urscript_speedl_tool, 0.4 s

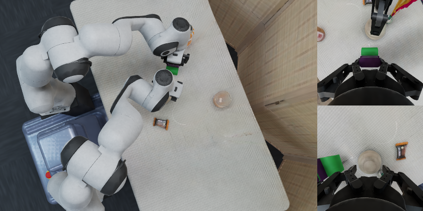R 20 1411 222, 0 100 -1, -35 -1 -94, 85. L 74 1385 368, -4 98 -20, -98 0 18, 59. Camera 1495, 0 99 11, 100 0 0

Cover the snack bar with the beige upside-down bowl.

speedl(in_tool([-0.003, 0.003, 0.021, 0.00, 0.00, 0.00]), a=5) # right
rq_move(1) # right
speedl(in_tool([0.000, 0.000, 0.000, 0.00, 0.00, 0.00]), a=5) # left
rq_move(199) # left
